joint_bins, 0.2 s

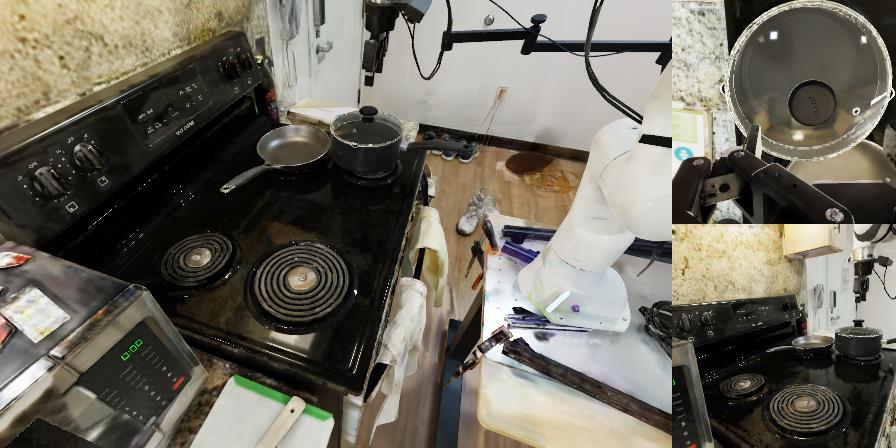R joints 3 1 -29 -108 1 110 -25, 520 -243 292, 3 -1 -100, 0 100 -1, 88. Camera 332 580 608, 24 -67 -70, -94 -33 0

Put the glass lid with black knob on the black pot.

128 128 128 128 128 128 128 255
